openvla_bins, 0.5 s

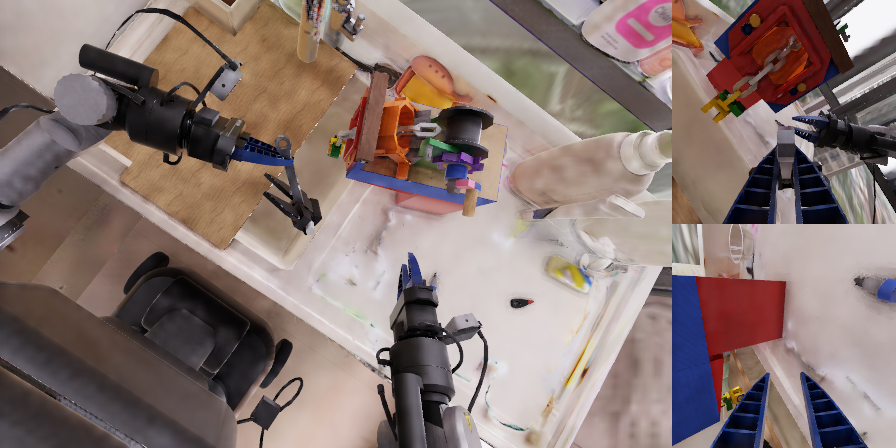R 128 74 689, 5 -73 69, -17 67 72, 31. L -83 -101 604, 94 28 20, 4 48 -87, 12. Camera 743, 15 -8 -98

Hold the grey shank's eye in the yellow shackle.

151 147 130 129 193 93 75 128 136 130 196 136 150 0
